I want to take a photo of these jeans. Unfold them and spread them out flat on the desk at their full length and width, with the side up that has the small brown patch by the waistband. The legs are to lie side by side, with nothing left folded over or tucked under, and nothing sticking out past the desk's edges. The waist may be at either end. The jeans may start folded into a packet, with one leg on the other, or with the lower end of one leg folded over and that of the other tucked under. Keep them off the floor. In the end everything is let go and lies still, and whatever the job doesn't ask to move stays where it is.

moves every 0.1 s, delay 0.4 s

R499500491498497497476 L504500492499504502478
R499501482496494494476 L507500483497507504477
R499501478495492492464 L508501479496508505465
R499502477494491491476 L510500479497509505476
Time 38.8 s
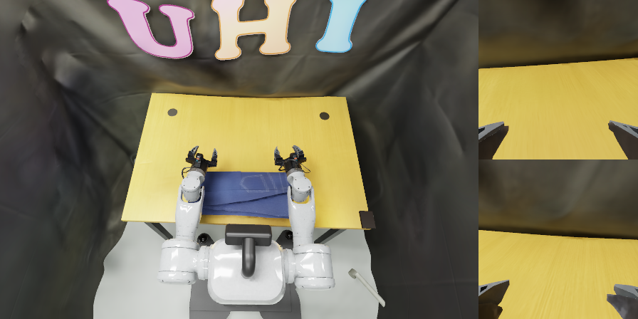C561 R559780422486522596599501514080e569780282 L461784424516527595598502482079e445781283

R499502476493490490484 L511501477496511506484
R499502474493490490495 L511501475495512506495
R499503473493489489500 L511500475496512507500
R499504472492488488500 L511501474496512507500
R500504472492488488500 L512502473495513507500
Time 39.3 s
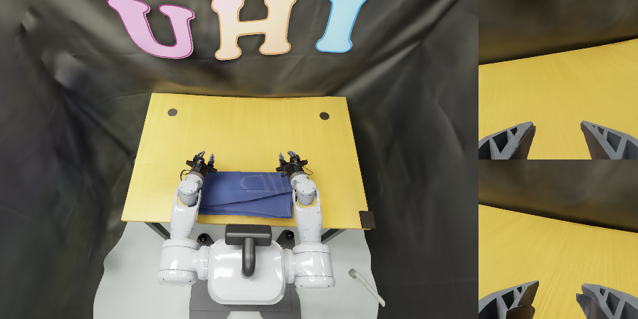C561 R558781413477533591596492527034e578778278 L465785415527534590595508469034e438779279

R499504472492488488500 L512502473494514507500
R499505472492488487500 L512502473495514508500
R499504472492488487500 L512501474495513508500
R499504472492488488500 L512502473495513508500
R499504472492488488500 L512501473495513507500
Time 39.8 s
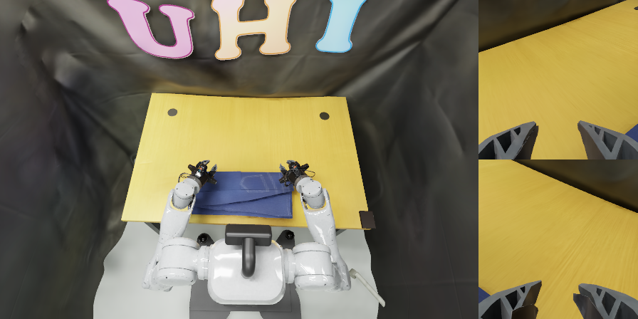C561 R556783399467551579585480548030e594771275 L471786402542545579583516447031e425774275

R499504472492487488500 L512502473494514507500
R499503472492487488500 L512502473495514507500
R500503472492488487500 L511501474496513508500
R499503473492488487500 L512501473495513508500
R500503473492487488500 L512500474495514508500
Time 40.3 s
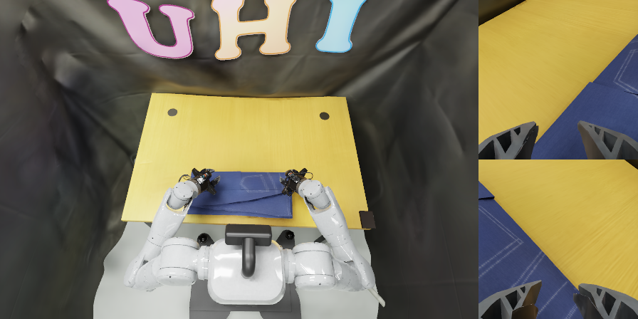C561 R555785384464570562567474569030e609758276 L476787388552559562565520427031e412766276

R500503473492487488500e517466516 L511501475495514507500
R500503474492488488500 L511502475495513507500
R500503473492488488500 L511502474495513508500
R500505474493488488500 L512504474496514508500e488482518
R499507474493487488500 L511506475496514508500
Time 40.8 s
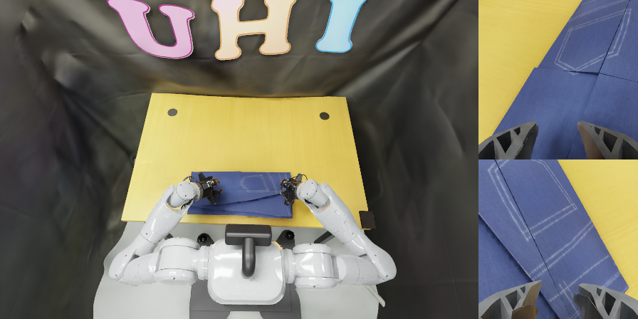C561 R554787369469586541544475586030e620744281 L482788373556571542542519412031e403757281

R499511475493488489500 L511512474495513507500
R499512479494490491500 L509513479496511506500
R498511483495492493500 L507512483497509504500
R497510487496494495500 L505511488498507503500
R498509490497495496500 L504511490498505503500
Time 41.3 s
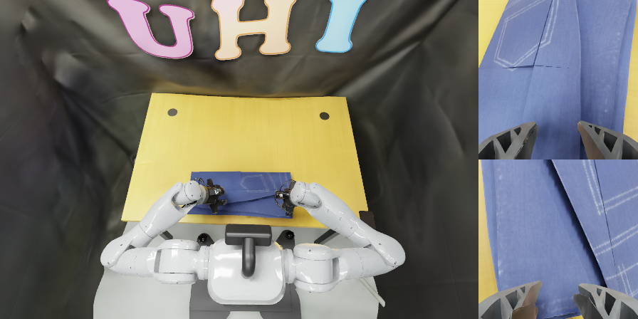C561 R554791355481596521519482597030e623734290 L487791360553582522518515403031e397749289

R498508491497496497500 L504508492498504503500
R499506493498497497500 L504506493498503502500
R499505494499497498500 L503505495499503501500
R498505494498498498500 L502506495499502501500
R499505494498498498500 L502505495499502501500
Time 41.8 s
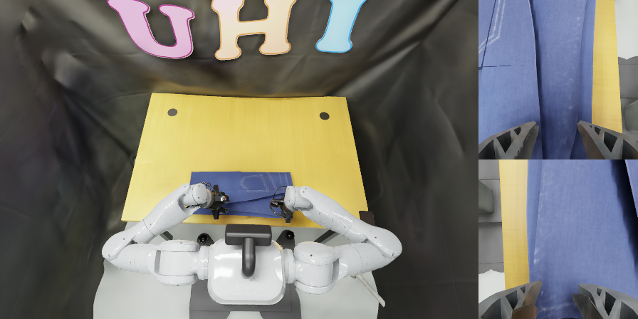C561 R553797347490599511506489599030e622734295 L490797352549586511503511401031e398748294

R498506494498498499500e499497506 L502505495499503501500
R499504496499498499500e500495505 L502504497
R501501499 L501502498
R501500501
hold
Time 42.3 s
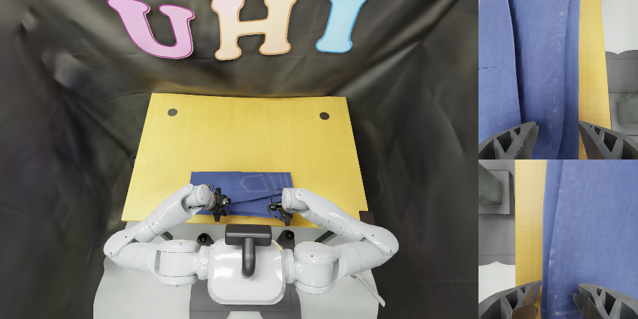C561 R553800344493599508501492600030e621735296 L491799349548588507498509400031e398749295

hold
hold
R500503499 L500503500
R500506499 L500506501
R500505500 L500505500
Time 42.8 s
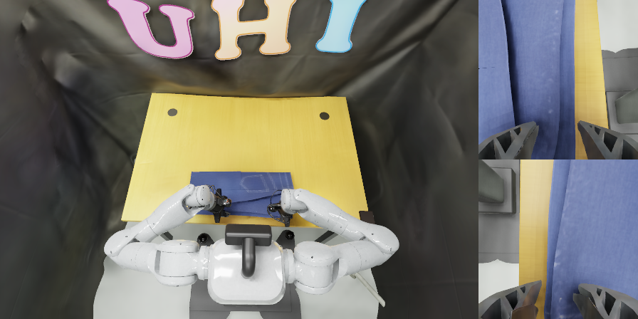C561 R553800343494600507500493600030e621734297 L492800348548588506497509400031e399749295

R500505500 L501506500
R500507500e500496503 L501507500
R500506499e501495504 L500506500
R502505500 L500506500
R502506501 L500507500
R501505500 L500505499
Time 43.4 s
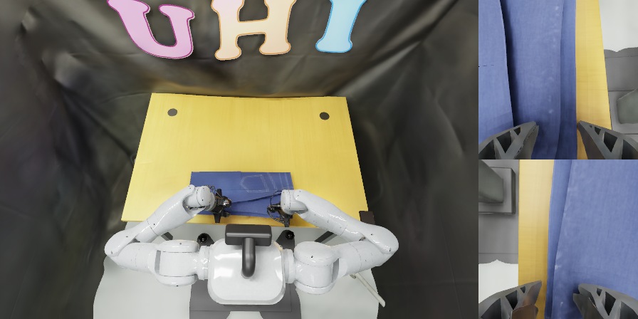C561 R552803343494600507500493600030e621735297 L492802348548588507497509400031e399750295

R500505499 L500505500
R500507500 L500507500
R500506500 L500506499
R500506499 L500506499
R500507499 L501508500
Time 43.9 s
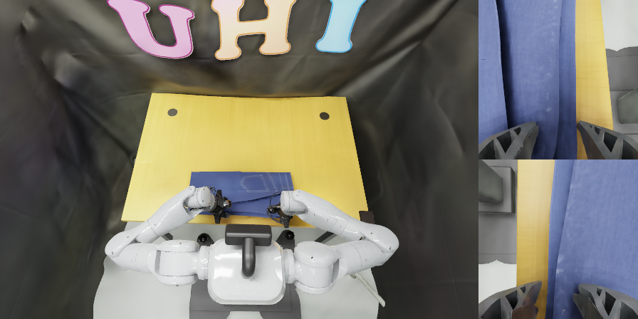C561 R553805343494600507500493600030e621734297 L492805348548588507497509400031e399750294

R500505499e500498503 L500506500
R500500500 L500500500
R500500500 L500500500
hold
hold
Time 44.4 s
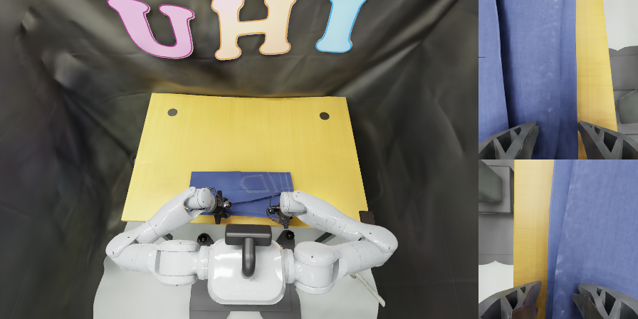C561 R553808343494600507500493600030e621735297 L492807349548588507497509400031e399751294

R500501500500500500483 L500501500500500500483
R500501500500500500483 L500501500500500500483
R500501499500500500490 L500501500500500500491
hold
hold
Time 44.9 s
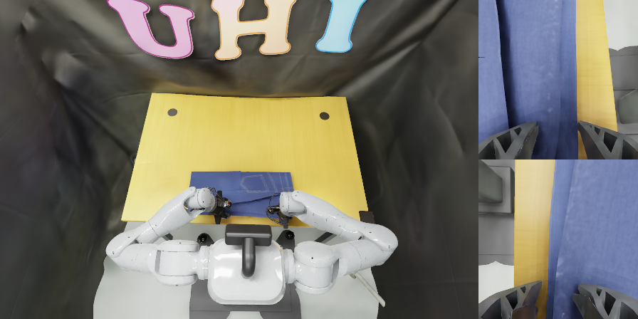C561 R552808343494600507500493600027e621734298 L492807349548588507497509400027e400751294

hold
hold
R500500499500500500486 L500500499500500500486
R500500500500500500486 L500500499500500500486
R500500500500500500491 L500500499500500500492
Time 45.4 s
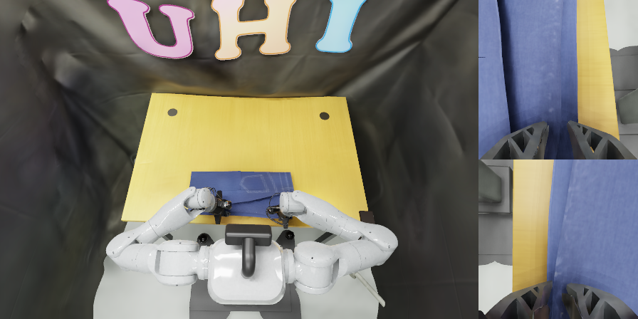C561 R552808343494600508500492600014e621734298 L492807349548588507497509400014e400751294

R500500500500500500491 L500500500500500500492
R500500500500500500491 L500500500500500500492
hold
hold
hold
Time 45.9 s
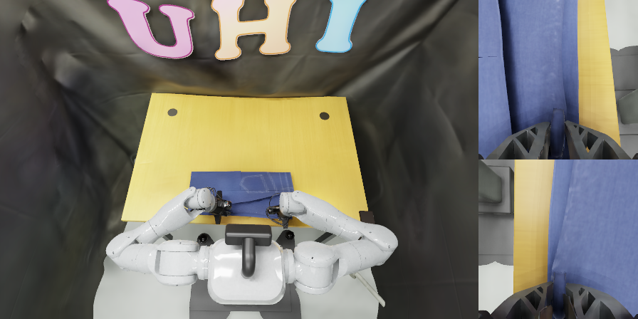C561 R552808343494600508500492600010e621734297 L492808349548588507497509400010e400751294

hold
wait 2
R500480504 L500482503499500500492
R500460508499500500491 L500464506498500500492
R500449516 L500454513499500500492
R500448519501500500491 L500454516
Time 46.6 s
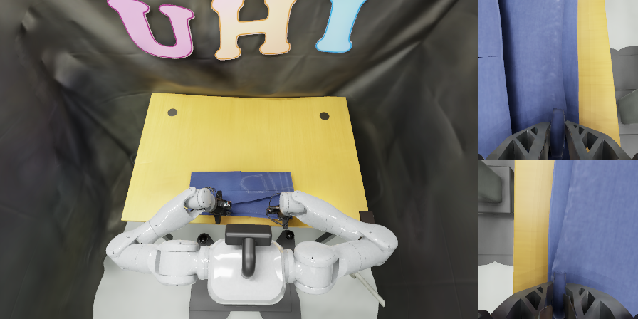C561 R552808343494600508500492600010e621734298 L492808349548588507497509400009e400751294

R500450522e502465520 L500455519501500501492
R502450525 L501455520
R502451529503501498491 L501456524
R502452531503501498491 L501457526e500474529
R502455535505501499491 L501461530e500471528
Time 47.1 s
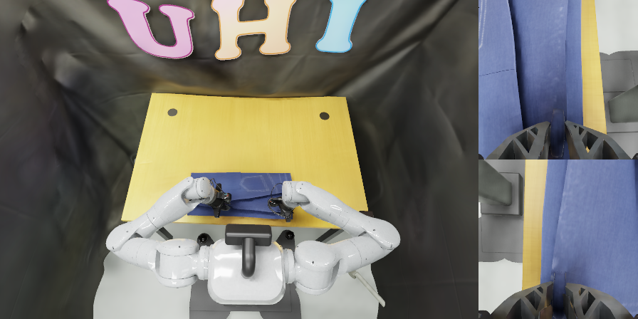C561 R552789346493600503499497600010e621728302 L492791351547588502497504400009e400747302

R501457538506500500491 L499464532504499500492
R501467537506500500491 L499471533505499500492
R501474537506501500491 L500478532505499500492
R501481531505501500491 L500484528505500500492e501480514
R501483531505500500491e492482508 L500485529505500500492e500478512
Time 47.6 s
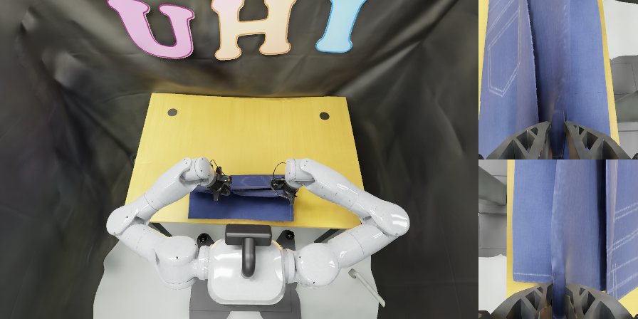C561 R553767358494600504499496600010e620709312 L492770362547588503496505400009e401738316

R500483533506500500491e491480509 L498485531505500500492
R501483532506501499491 L499486530505499500492
R501487533506500499491 L499490531506499500492
R501491535506500500491 L500493532506500500492e504485510
R501493533506501500491 L500494530505499500492e503484509
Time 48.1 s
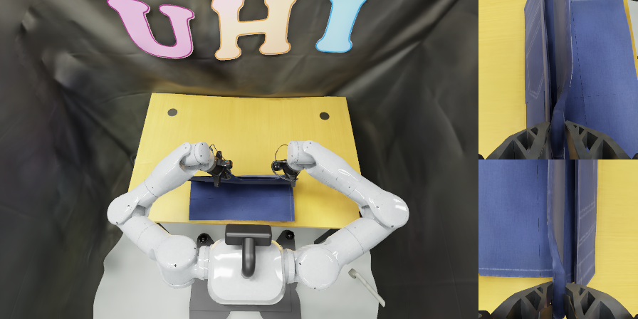C561 R553757374493599512499488599010e616701317 L493761376547588509496513401009e403730324

R500495520503500500491e493486504 L498495518503499501492
R500496516503500500491e494483502 L499496515503499500492
R502494518504500499491 L500496517503500500492
R501495517503500499491 L500496516503500500492e502491504
R501497514503501500491 L499497513e500490503
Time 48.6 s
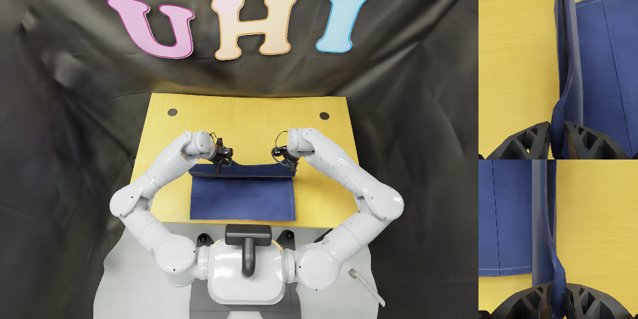C561 R554753389494598520500479598009e612697322 L493757390547586517496521402009e406725329

R500497512 L498497511502500500492
R500497510e496490501 L499497510
R501497510502500500491e496489500 L499497509502499500492
R502496510 L500497508
R501497510503500499491 L500497509503500500492
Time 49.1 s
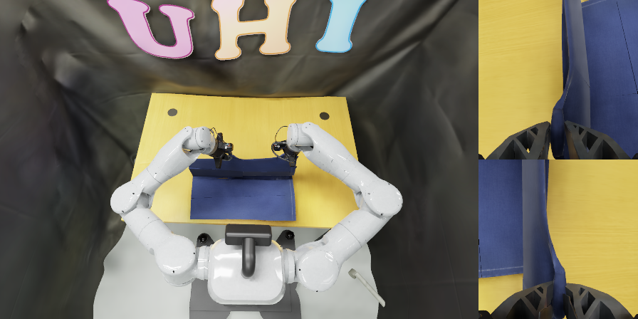C561 R554752396494597524500476597009e610693323 L494756397548586520496524403009e408722331

R501497508 L500497508e500492501
R501498505 L500498504e499492501
R501498503 L499498502
R501498502 L499498501
R501499502 L499498501
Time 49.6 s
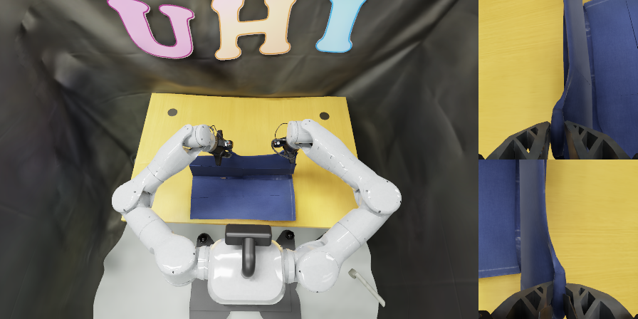C561 R554751400494596526499473596010e608691324 L493756400548585522497527404009e408722332

R501499502 L499498502
R501498502 L500498501
R501499502
hold
hold
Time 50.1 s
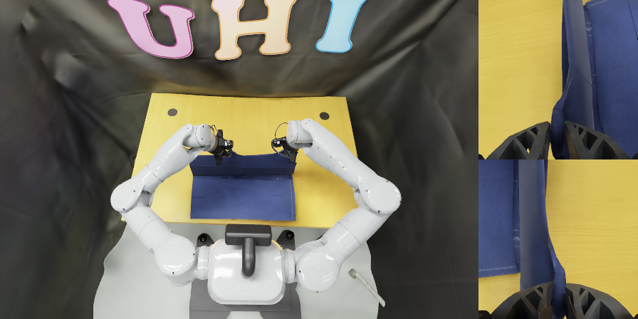C561 R554751401494596527499473596010e608691324 L494756401548585522496527404009e408720332

hold
hold
hold
hold
hold
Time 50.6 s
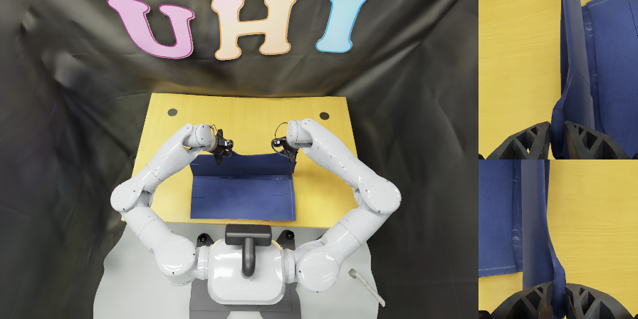C561 R554751401494596527499473596010e608691325 L494756401548585523496527404009e408720332

R500502515501500500491 L500502513501500500492
R500505530502500500491 L500505526502500500492
R500508531502501500491 L500507528502500500492
R500509531502501501491 L500508527502500500492
R500509533503500501491 L500508529503500500492
R501508530 L500507527
R501511530503501500491 L500510526503500501492
R501514533504501500491 L500513529504500501492
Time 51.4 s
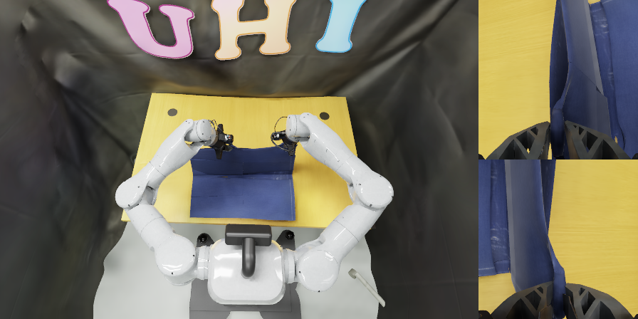C561 R554752412494595530499469595010e603692329 L494757410548584525497530405009e412720335

R501515529 L501514525
R501517528503501500491 L501516524502500500492
R501519530504501500491 L501518527504500500492
R501519526503500500491 L501518523503500500492
R501520526504500500491 L501519522503500500492
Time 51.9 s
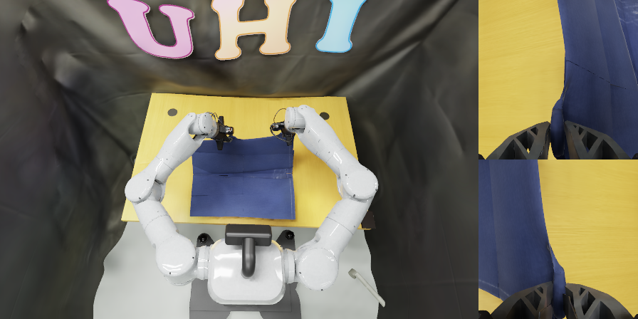C561 R555757428493593536499464593010e596696336 L494761425548582530497536407009e419721340

R501523527505501500491 L501522524504501500492
R501521520503501500491 L501520518
R501522519503501500491 L501521517502500501492
R501525523506501500491 L501524520504500501492
R501521515504500500491 L501520513
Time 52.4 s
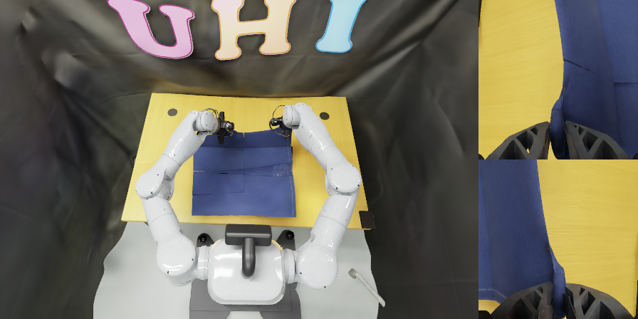C561 R555765443494590543499457590010e587702342 L494769438548580537498543410010e426723344

R500522511502500500491 L501522510501500500491
R501523514503501500491 L501524512502501500491
R500519507 L500520507
R501517504501500500491 L501518504500500500491
R501516504 L501518504501500500491
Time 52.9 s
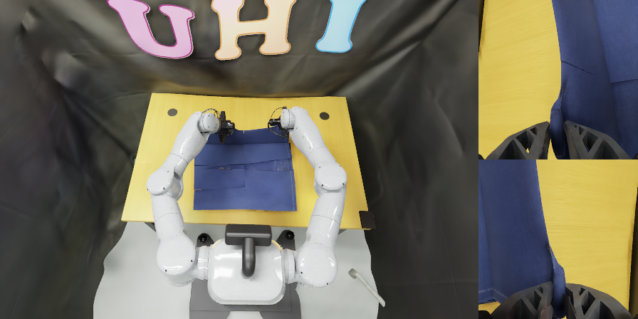C561 R556776453494587550499450587010e580709345 L495778447548578541498548412010e434726347

R500518502500501501491 L500520502
R500514499 L500514500
R501514498499501500491 L501513499500501501491
R501516498 L501515499
R501517497 L501516498
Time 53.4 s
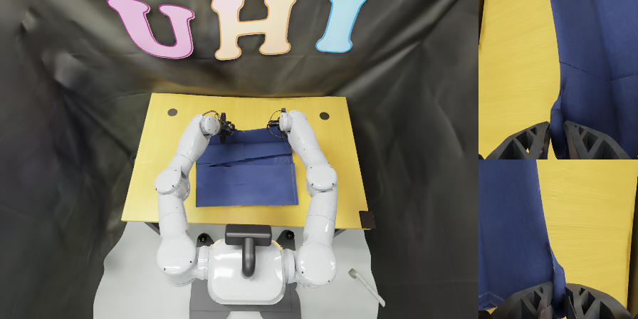C561 R556783457494584554499446584010e574714347 L495786452549576543498550413010e440728348

R502518495498500500491 L501517497
R501519494e500511499 L500518496499501502491
R501520494 L500519496
R501520493497500501491 L500520495
R501518491497500500491 L499518493
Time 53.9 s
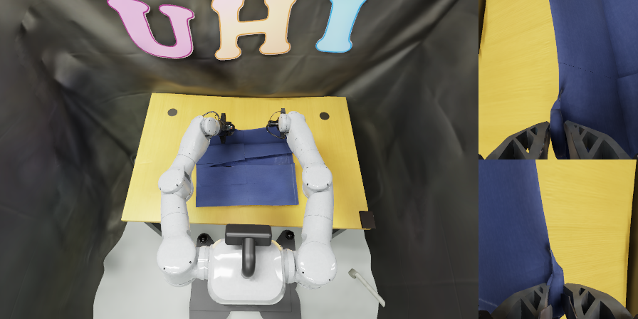C561 R556785460494583556500444583010e571717347 L495789454549575545499552415010e443729348

R499514492 L498514494
R499508495 L498508496
R499506496 L498507497
R499506496 L498507497
R499506496 L498507497
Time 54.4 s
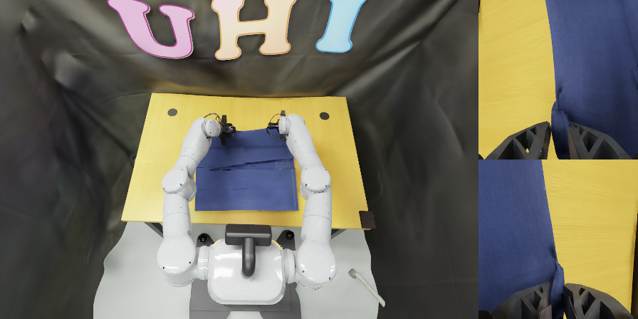C561 R556789459494583556500444583010e570720347 L496792454549575544498552415010e446730348

R499506496 L498506498
R499506496 L498506498
R499505496 L498506498
R499505496 L498505498
R500505497 L499505498
R500504497 L499504498
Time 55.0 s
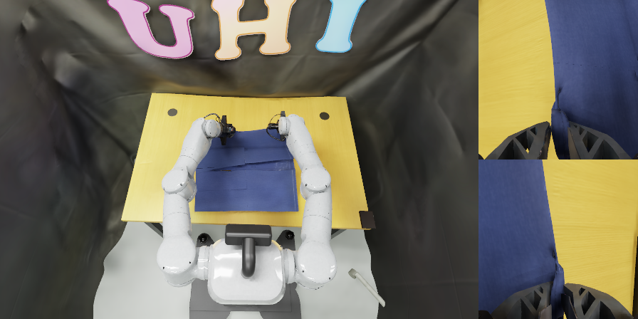C561 R556790459494583556499444583010e570720347 L496793454549575544497552414010e446730348

R500503498 L499504498
R500502498 L499503499
R500502498 L499503499
R500502499 L499502499
L499502499
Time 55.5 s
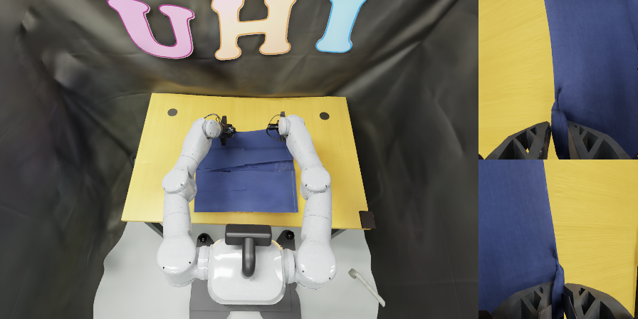C561 R556790459494583555499445583010e570720347 L496794453549576544497551414010e446730348

L499502499
L499502499
hold
hold
R500498498500500500514 L499499499500500500514
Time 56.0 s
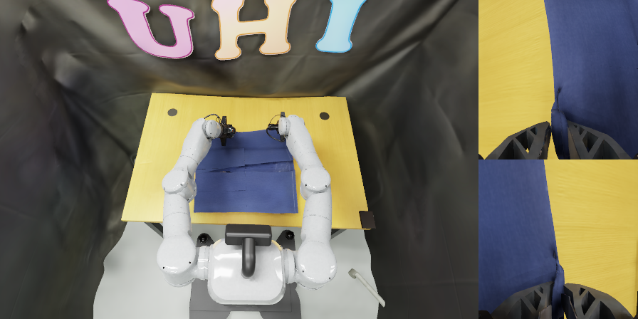C561 R556791458494584555499445584010e570720347 L496794453548576543497551414010e446730348

R500495497500500500514 L499496498500500500514
R503485495500500500519 L504486495502502501519
R505474494501500501510 L512475492503504502510
R512471488500499501505 L519475488504507503505
R518474482 L524476486506509505500
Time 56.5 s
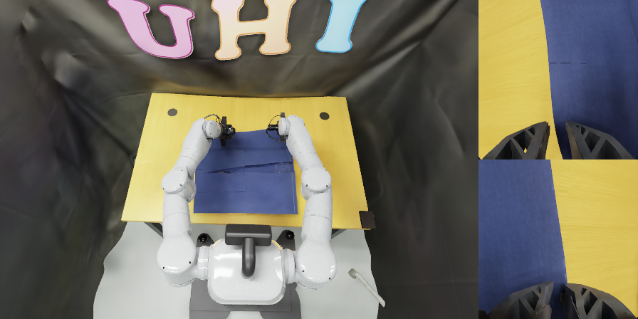C561 R556792457495584554500446584016e572720346 L494794453548577543497551414017e445730348

R515479486500500501500 L521482488505507504500
R517485484499500500500 L523487488505507504500
R519488480498499500500 L524492487505508505500
R525489477498499500500 L528492485506510505500
R514491488 L518493491504506503500
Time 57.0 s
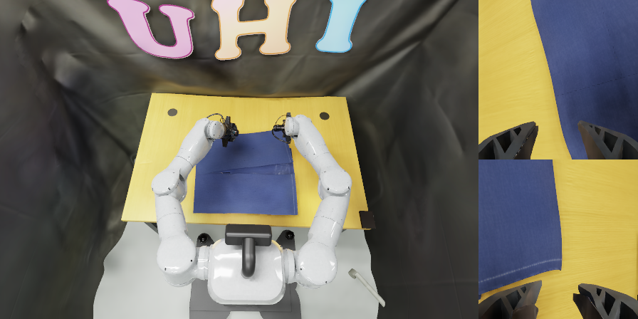C561 R563783450495585552500448585030e587714342 L499787447546578543486555417031e437729347

R514491488499500501500 L517494491503506503500
R518491481498500501500 L521494488505507505500
R527489478498500500500 L528493485506509506500
R515491487 L521494490504507503500
R514491488500500500500 L520493490504506503500
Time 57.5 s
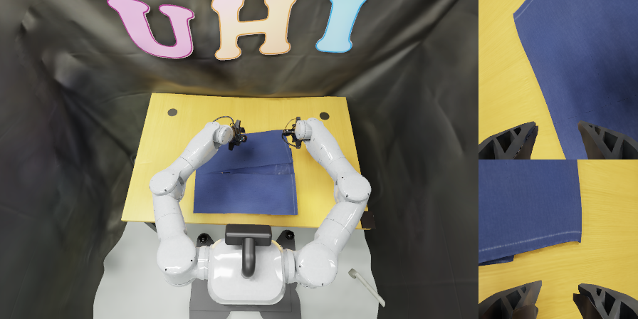C561 R572780440495588548500452588030e599710335 L508785441544579544471558424031e435728346

R518491481498500500500 L523493487505508505500
R526490477498500500500 L530493483505510505500
R515491488e513501486 L520494490503506503500
R515492487499500501500e512502486 L519495489503506503500
R517492481498499501500 L523495487505508505500
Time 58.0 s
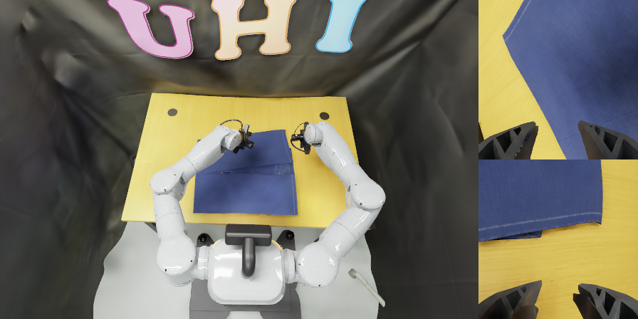C561 R582779430495590543500457590030e608708328 L516784435541579545457560433031e436727347

R526491478498500500500 L531495482506510506500
R525491478499500500500 L532497481506510506500
R525493477499500500500 L533500479506511506500e514502503
R522493479498500500500 L531501479505510506500e514503503
R522493480498500501500 L532503478504509505500
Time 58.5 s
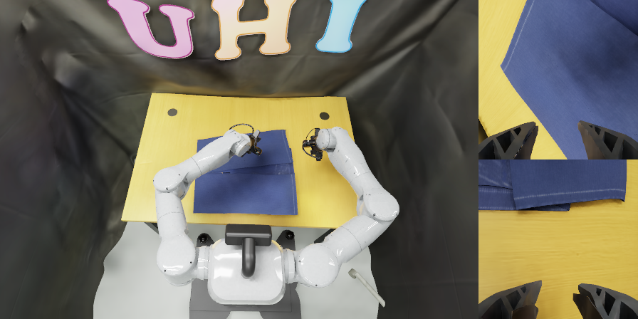C561 R592777419495592538500462592030e615708319 L526784428539580546443560444031e439726348

R523493479499500501500 L533504478505510506500
R523495480499500500500 L531504479505510506500
R522495480499500500500 L530503479505510506500
R523494478498500500500 L531503478506510507500
R522494480 L531503478505509506500
